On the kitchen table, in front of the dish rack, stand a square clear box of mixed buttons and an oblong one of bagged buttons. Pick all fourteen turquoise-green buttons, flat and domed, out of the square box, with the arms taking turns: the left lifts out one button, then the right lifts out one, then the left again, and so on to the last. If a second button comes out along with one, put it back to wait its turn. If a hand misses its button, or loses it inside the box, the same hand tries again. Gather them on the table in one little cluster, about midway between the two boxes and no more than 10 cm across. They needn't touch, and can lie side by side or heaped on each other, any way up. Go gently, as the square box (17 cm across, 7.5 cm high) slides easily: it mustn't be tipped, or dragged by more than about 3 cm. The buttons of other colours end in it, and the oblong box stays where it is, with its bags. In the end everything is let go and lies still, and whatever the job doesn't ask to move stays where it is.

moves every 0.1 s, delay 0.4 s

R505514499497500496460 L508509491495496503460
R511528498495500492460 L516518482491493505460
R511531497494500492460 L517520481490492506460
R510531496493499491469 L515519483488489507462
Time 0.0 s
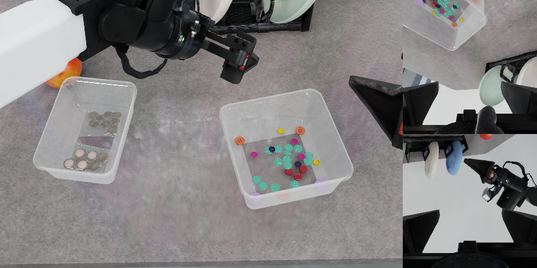C557 R540597330435526571425468442093 L505628364557572540428520566092

R511532496492499489481 L515519483487487508475
R512536495491499487493 L515522480485486509490
R514537496490499486500 L515523480484486510500
R515537496490500485500 L513522482484485510500
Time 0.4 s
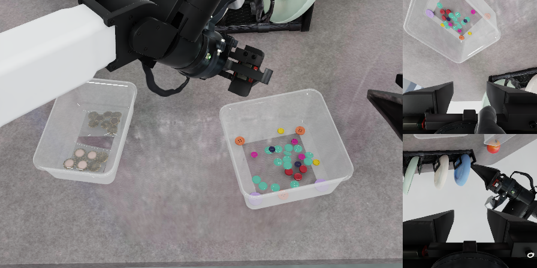C557 R544606330438536570421471446043 L511634358550579536423521560040

R514537496489500484500 L512522482484485510500
R514537496489500484500 L511523482484485511500
R515537497489500484500 L510523482484486511500
R515536497490500485500 L509526481484486511500
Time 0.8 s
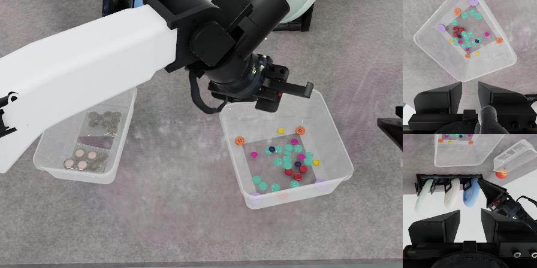C557 R548617328444551565418477448031 L518640352538588528414522546023

R514535497490500486500 L509528481483486511500
R513531497492500488500 L508531482484486509500
R512527498493500490500 L506533483485487508500
R509522499495500492500 L505532487488489506500
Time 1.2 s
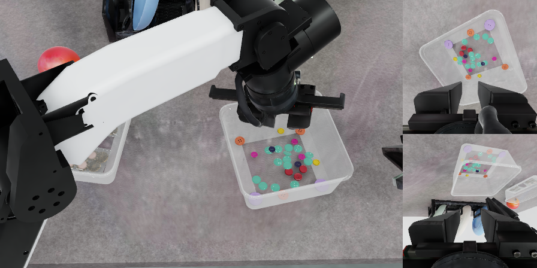C557 R554633327458571556414488451031 L525650346521597513405517524023

R507518500496500493500 L503529490490491505500
R506514500497500495500 L502523493493493504500
R506512500498500496500 L501518495496496503500
R505510500498500497500 L500516496498498503500
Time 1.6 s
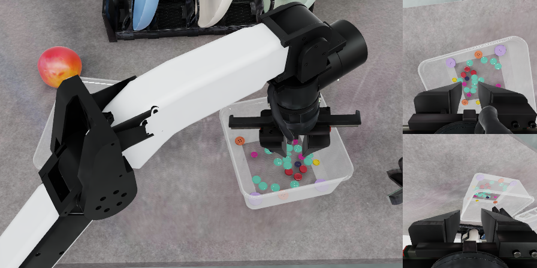C557 R558645326469583547412495452031 L529661340511599497401511506023

R504509500 L500515497498499503500
R503507501499500498500 L499515497498499503500
R502505501 L498511498499499503500
R502504501 L498509499499499503500
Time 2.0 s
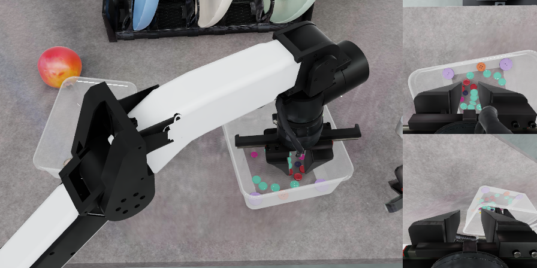C557 R560650325475586544412499452031 L530669338508599491400508499023

R501504500499500499500 L497510498499499504500
R501504500 L497511498498500504500
R501503500 L497509498499500504500
R501502500 L496507498499500504500
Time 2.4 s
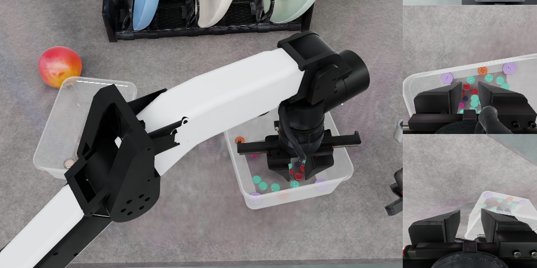C557 R562653325477587543412500452031 L531673337507599489400507498023

L496504498499500503500
L496502499
L496502499
L497502499
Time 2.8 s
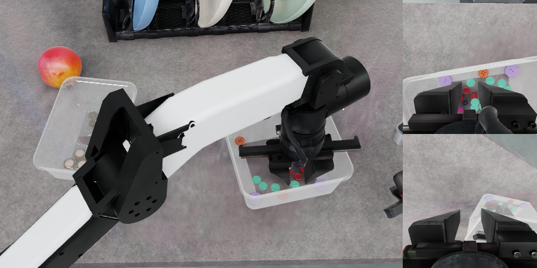C557 R562654325478588542412501452031 L531676337505599488400505498023

L497502499
L497502499
L498501500
hold
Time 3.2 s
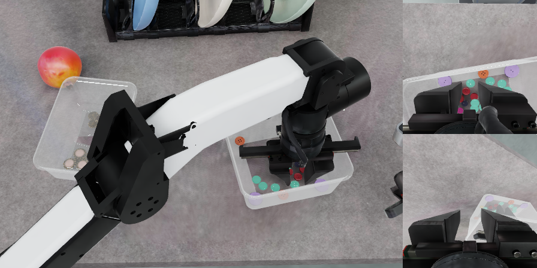C557 R562654325478588542412501452031 L531676337505599487400504498023

hold
hold
hold
L501502502
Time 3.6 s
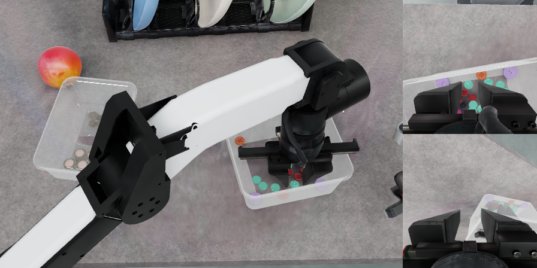C557 R562654325478588542412501452031 L530677337503599487400503498023

L502503504
L501505503
L499505501
L499506501
L500506502
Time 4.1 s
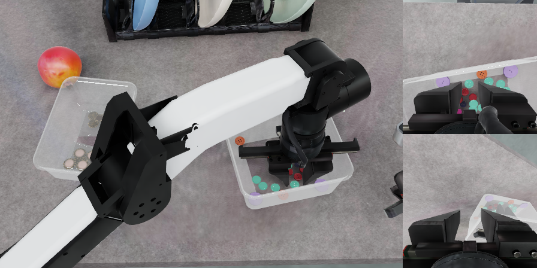C557 R562654325478588542412501452031 L531677337503599487400503498023

L501503502
L501503502
L501502502501500499485
L501502502501500499485
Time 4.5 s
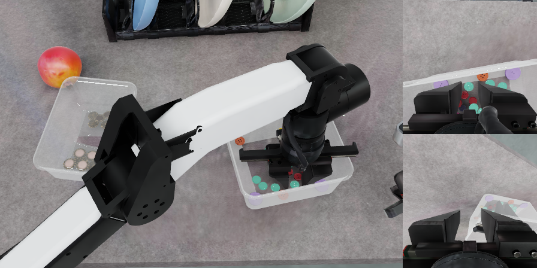C557 R562654325478588542412501452031 L531680337502599486400501498023

L502502502501500498493
L503502502501500498495
L503502502500500499495
L502502502500500499495
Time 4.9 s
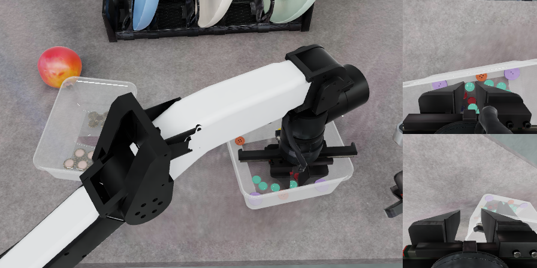C557 R562654325478588542412501452031 L530680337501599487400501498015

L500490500501500498490
L500478500502500496490
L495458501503500495490
L491442503503500495490
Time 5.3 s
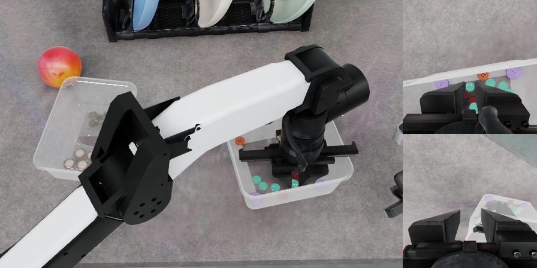C557 R562654325478588542412501452031 L531680338503599488400502498013

L485447504502500496490
L481459503502500497490
L487477501
L495488499
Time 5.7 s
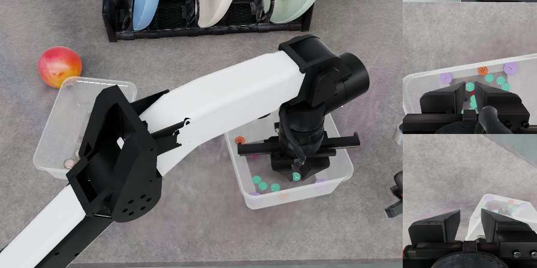C557 R562654325478588542412501452031 L531674338507599490400506498013

L498496498
L498496498
L499495499
L499494499
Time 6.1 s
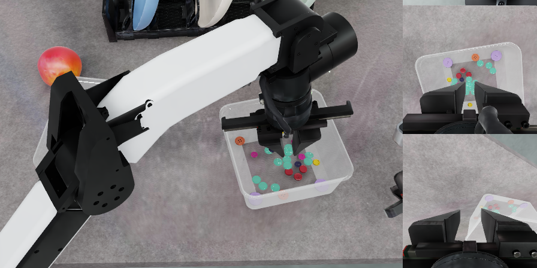C557 R562654325478588542412501452031 L526659340512599493401512497013

L499495499
L500496499
L500498499
hold
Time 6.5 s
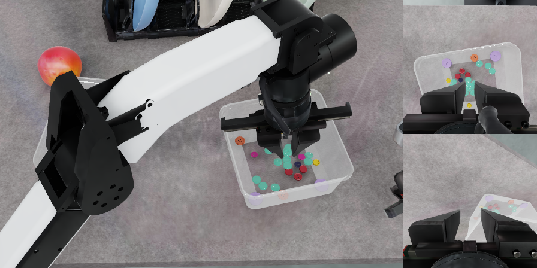C557 R562654325478588542412501452031 L526659340512599493401511497013

hold
hold
hold
L486500505499504501490
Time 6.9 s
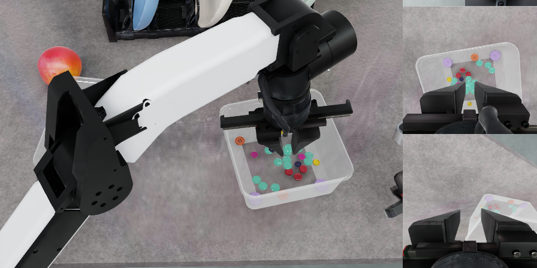C557 R562654325478588542412501452031 L526658340512599494401512497013

L472500510499507501490
L472499511500507501490
L473498513500509500490
L470499511500512501490
L469500511500513502490
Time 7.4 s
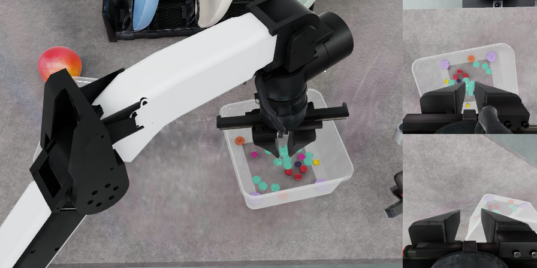C557 R562654325478588542412501452031 L523658340510599492401510500013

L467500514500513502490
L465502513500515503490
L466502512499514503490
L467508512500514503490
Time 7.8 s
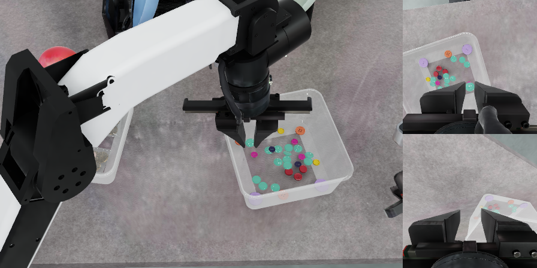C557 R562654325478588542412501452031 L511657344508599490401509511013

L467514511500514503490
L471515511500513502490
L477520510500512501490
L482526508500511501490
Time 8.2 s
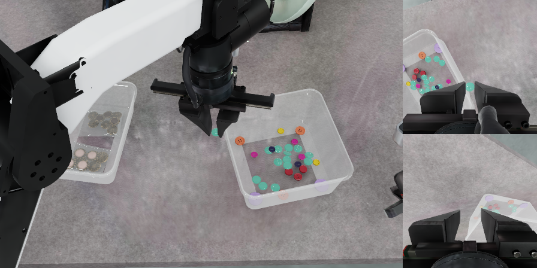C557 R562654325478588542412501452031 L498658349503599488404507527013

L489533506501508501490
L494536506501505500490
L498532504
R491501507497505500492 L500523504
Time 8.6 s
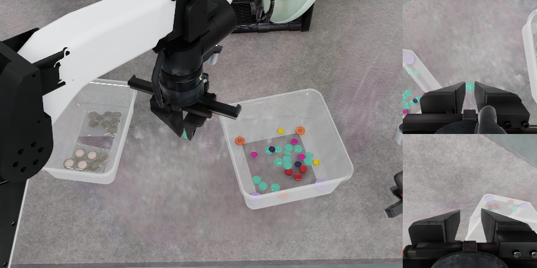C557 R562654325478588542412501452031 L487665352498599486409505541013

R482501515494510499492 L501515503
R479499521493517499500 L500509501500500500514
R480499523493522498500 L499506500500500500505
R481500521492523498500 L499494501
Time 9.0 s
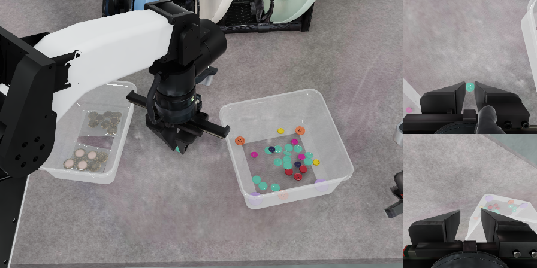C557 R561655325478588541412500452029 L485677353497599486412504547013

R482499520491523499500 L500484501
R486499517493521499500 L497471498501501499500
R489500513493518498500 L494464494503502498500
R491500510494516497500 L492462493504503498500
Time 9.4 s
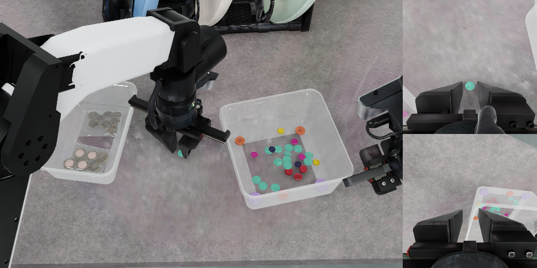C557 R553655332485593534406497467023 L485679353498599487412504547020

R489501512493517497500 L487468488507505495512
R488502513492519497500 L482474482510507493512
R492502509494515498500 L488482488509506494507
R492504509493515497500 L486487489511506493500
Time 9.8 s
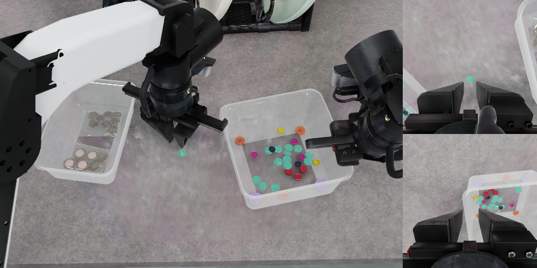C557 R546655338492596526401495489023 L484668352500599490413505549018

R488506513492517497500 L481491483513507491500
R485511515491520497500 L477490480516509490500
R485513514490521497500 L479492481517509489500
R486516511490519497500 L482496484514508490500
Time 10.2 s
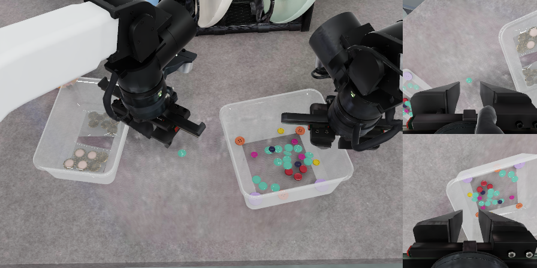C557 R541656342497598519400496506023 L479659347506600499417505555029

R489519509491517497500 L485496487512507491500
R495512503495510497500 L494497494507505494500
R498512501497506497500 L495497494505504495500
R499514502498505498500 L494498492505504495500
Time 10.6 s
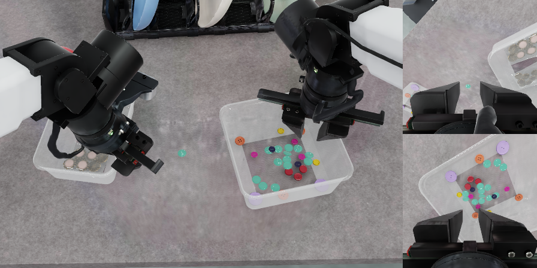C557 R534660349501600507405499530023 L468656337518597517424503565029

R499517503498504498500 L492498490505503495500
R499514502498503498500 L494498493505503495500
R501510501498503497500 L497498496504502496500
R502509500499502497500 L499497497503502497500
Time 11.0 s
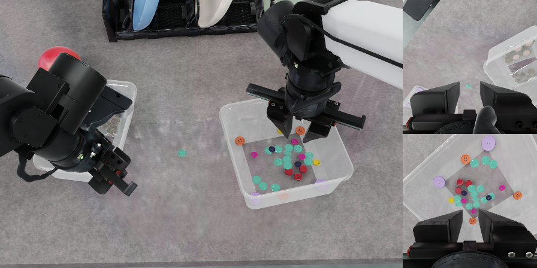C557 R531665351503600500409503541023 L463656333525594524428502569029

R502508500 L499497497502502497500
R502509499 L497497496502502497500
R503510499 L497498495502502497500
R503510499 L497498495502502497500
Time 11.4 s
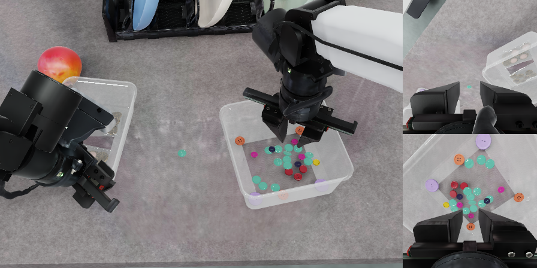C557 R529670352503600498410503544023 L460655330529591528430501571029

R504507498 L500499497
R504505498 L502499499
R504503498 L503498500
R504502498 L503498500
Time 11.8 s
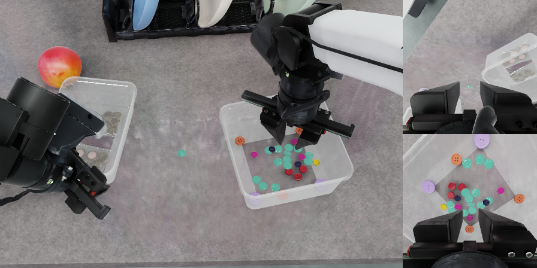C557 R529672352502600498411503545023 L458655328531590530431500573029

R504502498 L503498500
R504502498 L503498500
R504502499 L502498501
R503502499 L501499501
R502501499
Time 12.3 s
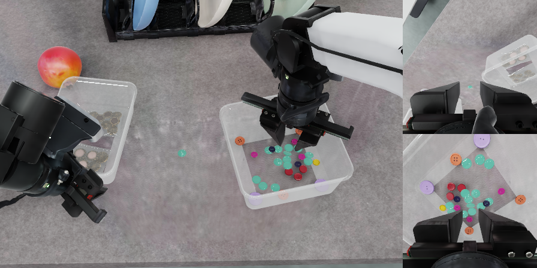C557 R529673352502600499411503545023 L458655327532590530432500573029

hold
hold
hold
hold
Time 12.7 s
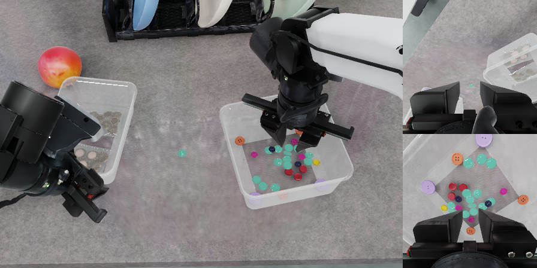C557 R530674352504600498411504545023 L459655327533589530432501573029

R498506500
R497512501500500501500
R497512501
R497508502
R497507502
R498507501
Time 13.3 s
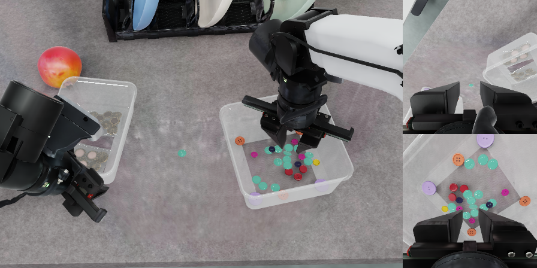C557 R530675351505600498411506545023 L458655328534589530432501573029

R498506501
R498504501
R498502501500500501485
R498502501500500501485
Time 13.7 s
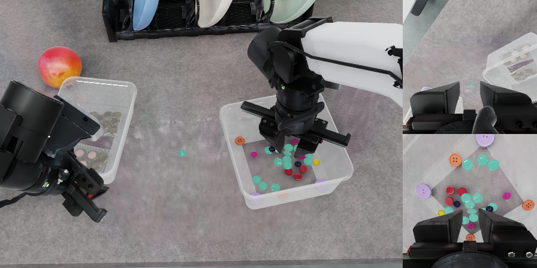C557 R529678352505600498411505545023 L458655328534589530432501573029

R499502500500500501493
R500502499500500501495
R500502499500500500495
R500501499499500500495
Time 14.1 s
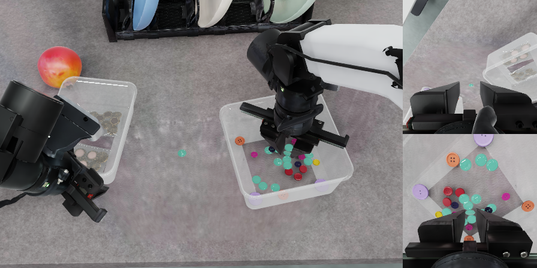C557 R529679352504600499411504545015 L458655328534589530432501573029

R500489499
R500477499
R494458500
R489445502
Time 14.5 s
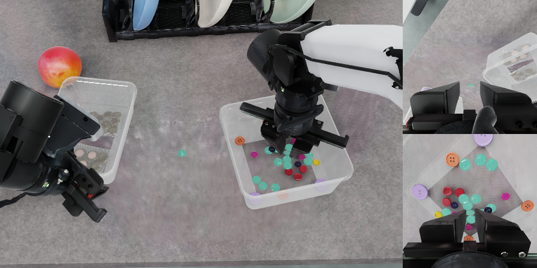C557 R529679352504600499411504545014 L458655328534589530432501573029

R485449499
R485459497
R491477497
R497490498
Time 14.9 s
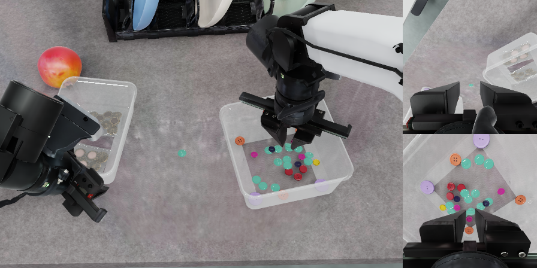C557 R529673352505600498411505545014 L458655328534589530432501573029

R500497498
R499497500
R499496501
R499497500
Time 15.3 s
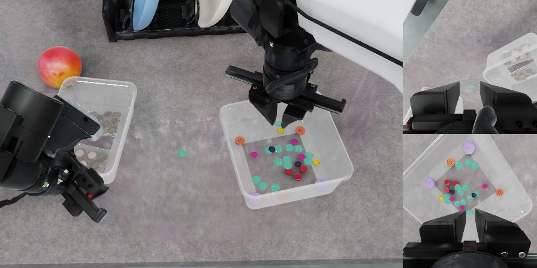C557 R523658352505600498411505545014 L458655328534589530432501573029

R499497501
R499498501
hold
hold
hold
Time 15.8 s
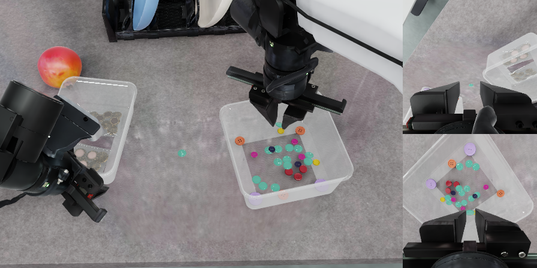C557 R523658352505600498411505545014 L458655328534589530432501573029

R485499502500498500490
R470499503500497500490
R469502502
R469503502499497500490
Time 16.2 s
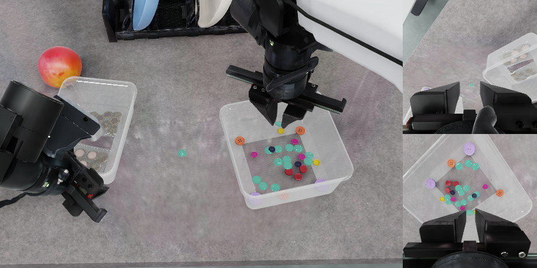C557 R523657352504600498411505545014 L458655328534589530432501573029

R468502504499497499490
R464502503499495499490
R465506502499495499490
R465509502499496499490
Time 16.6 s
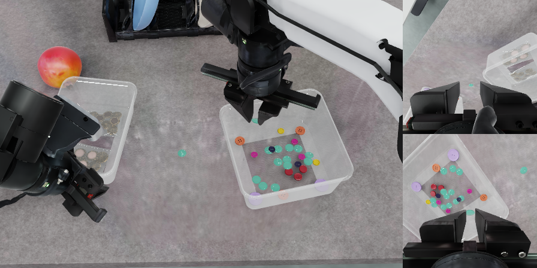C557 R513656354503600499409504542014 L458655328534589530432501573029

R466511502499496499490
R469517501499496499490
R472524501499496499490
R478532502499496499490
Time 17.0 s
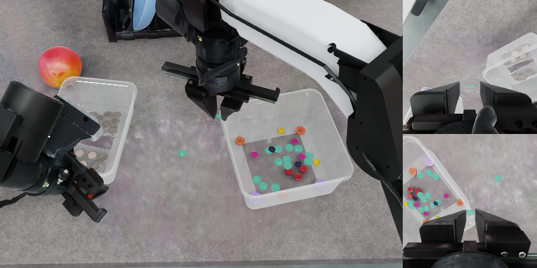C557 R499657356503600500407503536014 L458655328534589530432501573029

R484536501499496499490
R490537502
R494537501
R497530501
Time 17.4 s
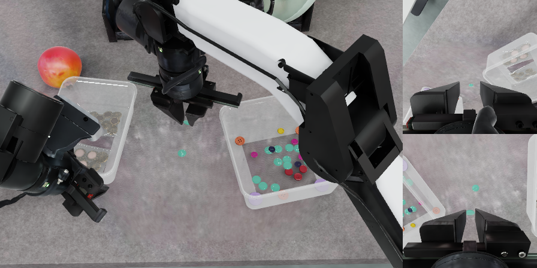C557 R487663357504600499405504531014 L458655328534589530432501573029

R498522501
R499513500500499500514
R500508500500499500505
R500497499
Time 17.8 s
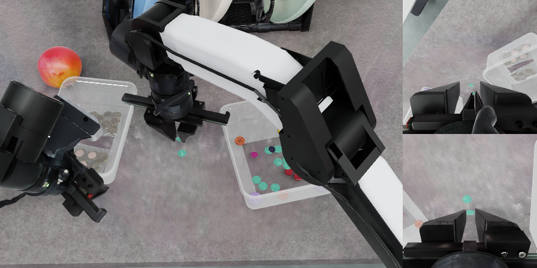C557 R484676357504600499405504530014 L458655328534589530432501573029

R500486499
R505473498500498499500
R509466496501496499500
R511463496502495499500
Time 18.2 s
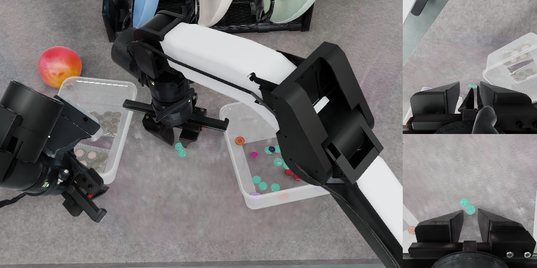C557 R484679357504600499405504530021 L458655328534589530432501573029

R509478499502497499500
R517484498503495499511
R526484496505492499511
R521484499505493500507
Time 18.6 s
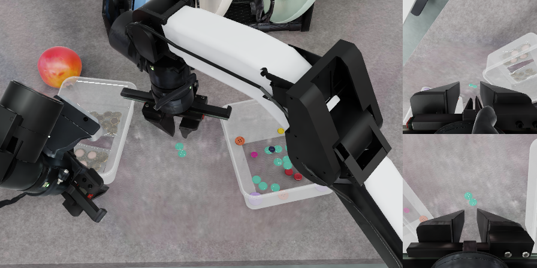C557 R485668356503600500404503527019 L458655328534589530432501573029

R523489500507491500500
R531496495507489500500
R535493495508488500500
R533494498510487501500 L512500502499504502493
